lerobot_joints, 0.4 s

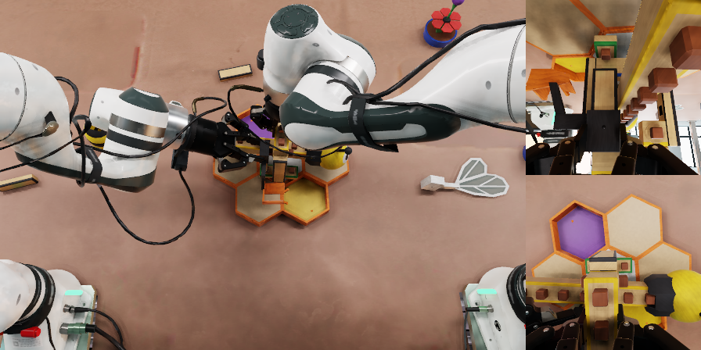R joints 43 15 13 -111 -4 127 63, 336 -12 196, 0 1 -100, -6 -100 -1, 32. L joints -25 7 -22 -142 -111 140 -31, 305 40 166, -3 -87 -50, 100 -4 1, 38. Camera -89 19 1042, 36 1 -93, 0 -100 -2
{"right_j1.pos": 43.2, "right_j2.pos": 15.0, "right_j3.pos": 13.5, "right_j4.pos": -110.9, "right_j5.pos": -3.7, "right_j6.pos": 127.5, "right_j7.pos": 62.8, "right_grip.pos": 36, "left_j1.pos": -24.7, "left_j2.pos": 7.2, "left_j3.pos": -22.0, "left_j4.pos": -141.8, "left_j5.pos": -111.3, "left_j6.pos": 139.9, "left_j7.pos": -31.3, "left_grip.pos": 43}

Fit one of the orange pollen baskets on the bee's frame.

{"right_j1.pos": 43.2, "right_j2.pos": 15.0, "right_j3.pos": 13.5, "right_j4.pos": -110.8, "right_j5.pos": -3.7, "right_j6.pos": 127.5, "right_j7.pos": 62.8, "right_grip.pos": 0, "left_j1.pos": -25.0, "left_j2.pos": 8.1, "left_j3.pos": -22.3, "left_j4.pos": -140.7, "left_j5.pos": -111.6, "left_j6.pos": 140.2, "left_j7.pos": -31.3, "left_grip.pos": 0}
